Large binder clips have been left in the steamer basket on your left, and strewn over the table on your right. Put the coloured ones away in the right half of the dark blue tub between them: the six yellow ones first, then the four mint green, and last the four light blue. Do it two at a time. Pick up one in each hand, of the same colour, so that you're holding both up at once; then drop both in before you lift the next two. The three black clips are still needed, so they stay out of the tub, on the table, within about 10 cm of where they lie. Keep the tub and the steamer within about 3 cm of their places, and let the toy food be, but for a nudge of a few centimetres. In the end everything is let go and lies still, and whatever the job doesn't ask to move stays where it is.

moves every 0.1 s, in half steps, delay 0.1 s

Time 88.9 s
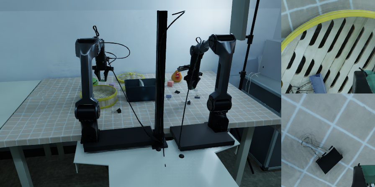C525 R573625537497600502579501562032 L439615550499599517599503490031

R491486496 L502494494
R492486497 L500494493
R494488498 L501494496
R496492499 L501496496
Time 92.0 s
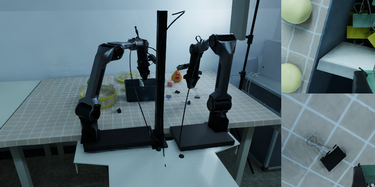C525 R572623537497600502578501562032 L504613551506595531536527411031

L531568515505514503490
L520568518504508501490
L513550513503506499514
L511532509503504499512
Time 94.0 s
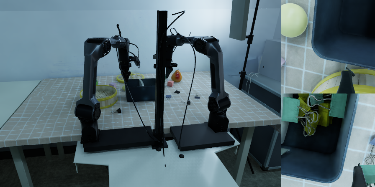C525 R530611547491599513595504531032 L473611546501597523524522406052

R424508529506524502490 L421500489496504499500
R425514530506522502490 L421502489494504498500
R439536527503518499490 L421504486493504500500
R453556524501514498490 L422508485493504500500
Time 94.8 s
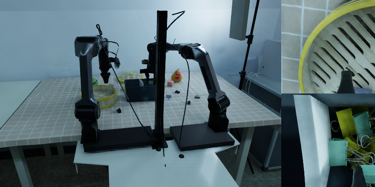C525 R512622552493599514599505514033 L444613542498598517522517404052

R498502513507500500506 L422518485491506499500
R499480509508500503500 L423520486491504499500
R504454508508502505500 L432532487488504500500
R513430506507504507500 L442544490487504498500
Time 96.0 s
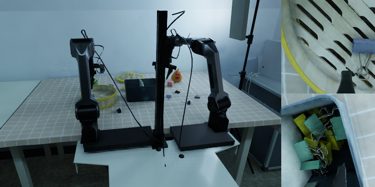C525 R531613552484599506597517483056 L423621538498600507520507402052

R569536497478532507500 L505508503
R558538500482526505500 L503504502
R542532501488520504500
R526532500490514501500
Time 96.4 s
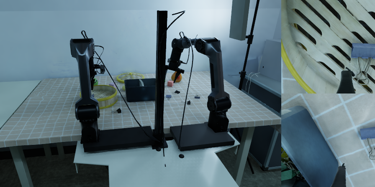C525 R542618550481598496592516464056 L424622538499600506519506402052

R517532504491510499500
R513534506493508500500
R510534507493506500500
R510532507494506498500
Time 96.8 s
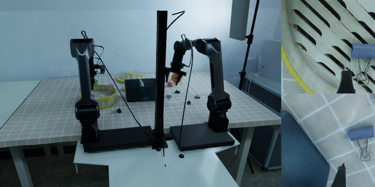C525 R545622549481598492590514459056 L424622538499600506519506402052

R507526507497504498500
R504524508497504498500
R504526508497502498500
R502528508495502497500
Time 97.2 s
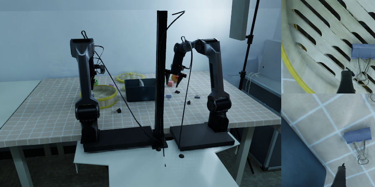C525 R545625549482598489590512457056 L424622538499600506519506402052

R502522508
R502514508
R502508511
R502506511
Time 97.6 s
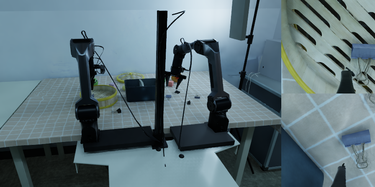C525 R545628549483598486590510457056 L424622538499600506519506402052

R502506511
R501506510
R501504510
R502502508
R501500506
R502500504
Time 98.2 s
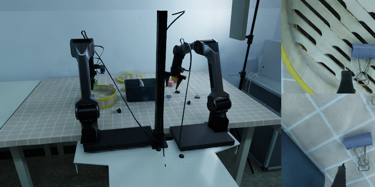C525 R545628549483598487589510456056 L424622538499600506519506402052

hold
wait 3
R497514501497502498500 L499514502496500499500
R493528503492502497500 L499526504491500499500
R487552501486504493500 L499552504488500500500
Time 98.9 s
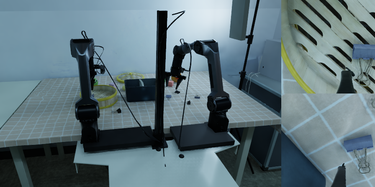C525 R545629550483598486589509455056 L424623539499600505519505402052

R485570497479504491500 L501570503487500498500
R488568490481502492500 L500568500491500499500
R488558485484498492500 L500558500
R492532487491498496500 L499536497
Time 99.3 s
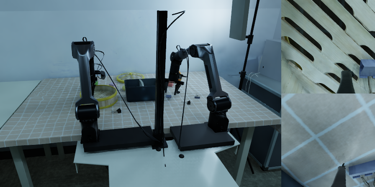C525 R544640551486597478588502452056 L424633540500600499519499402052

R492512490 L501520496
R494500494 L502510494
R494500494 L502506494
R494500494 L500506493
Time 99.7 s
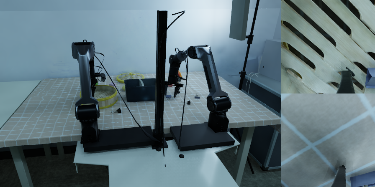C525 R543643550487596475588499453056 L424636540500600500519500402052

R494500494 L502504494
R496500495 L501504496
R498500496
R499500497498500499465 L500500500500500500471
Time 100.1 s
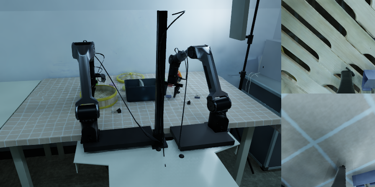C525 R543643550488596475588499453056 L424637539500600499519499402052

R499500497498500499465 L500502500500500500471
R502488501502500501480 L500488500500500500484
R505476503503500502491 L500474500500500500492
R506456506509500504491 L507454500504502498492
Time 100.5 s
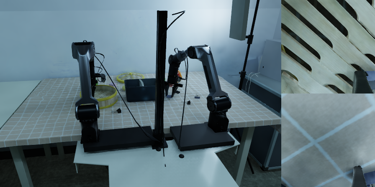C525 R543643550488596476588499453032 L424637539500600499519499402031

R506436506514502507491 L512434503508502496492
R505426503516502508490 L531426508518506490490
R506424502516502508490 L546426511524508485490
R506426502516502508490 L557434511529510481490
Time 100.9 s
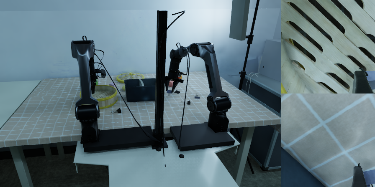C525 R542634551484597484588506453032 L426629540503600504518504402031

R504426501515502510490 L562440512532510480490
R503428499515504510490 L561444516535510480490
R504428498515502510490 L561444516535510480490
R503450495509502508490 L542458513525506488490
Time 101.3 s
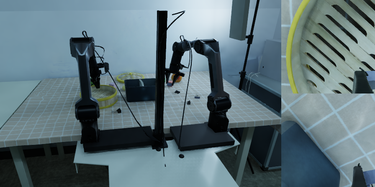C525 R542620552479598495587516453032 L436619541516596522514520403031

R505474496 L522474510514504493490
R506490494 L510484507507500497490
R506496494 L504488505
R504496493 L502488504
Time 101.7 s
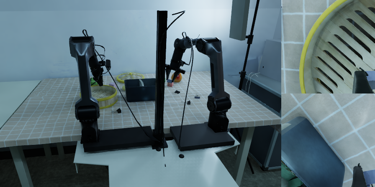C525 R542618552477597497586519453032 L439617541519595526513524404031

R503494495 L502488504
R503494495 L502490504
R502496497 L502494504
L501496503
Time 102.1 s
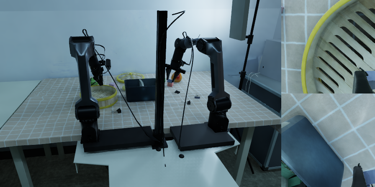C525 R543617552477597497586519453032 L439616542519595527513524404031

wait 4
R494490501501504498490
R486478503504510498490
R467466507508524496490
R448458509512534493490
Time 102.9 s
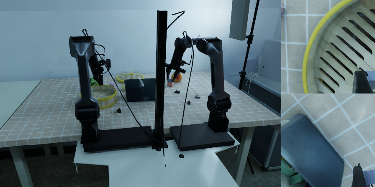C525 R541615551477597498584519449032 L439616542519594527513525404031

R439464513513542492490
R436474513511544490490
R435486515511546490490
R437498516510548492490
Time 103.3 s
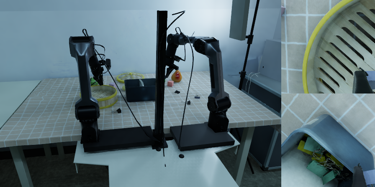C525 R532610552481598508573519434032 L439616542519594527513525404031

R438506514510548492490
R437506516512548493490
R436518518513546494490
R439530517513546494490
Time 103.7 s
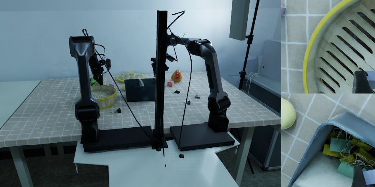C525 R521610554488598517554521419032 L439616542519594527513525404031

R456554516509534494490 L513494502
R470572516506522494490 L524490504
R481574518502510497490 L549482506
R489572517501504496490 L563476506
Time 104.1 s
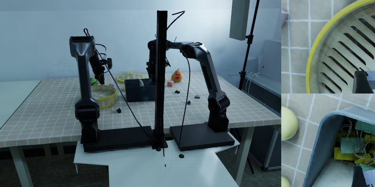C525 R515619554496598520539520410032 L443614543520594528513526404031

R494552513501500496514 L572474504496500499490
R495532511502500497510 L573474502
R495502508504500501505 L574480501493500500490
R496480507 L574488501493498500490
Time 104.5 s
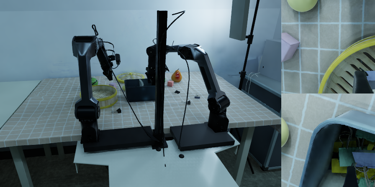C525 R514625555497598519539518410042 L455609545521593530512528405031

R498452503 L575496502493498500490
R502428501506498502500 L575504502492498502490
R524426496504488498500 L576508504492498502490
R547438495501480496500 L574512503492498502490
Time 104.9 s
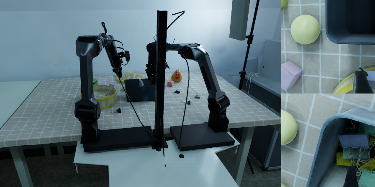C525 R514618555496598520540520411042 L469606547522593529512527405031

R565464495497474493500 L574514503492498502490
R578486494496470492500 L574516503492498502490
R582500492494468491510 L575516506493498503490
R579502492494466491510 L575516506493498503490
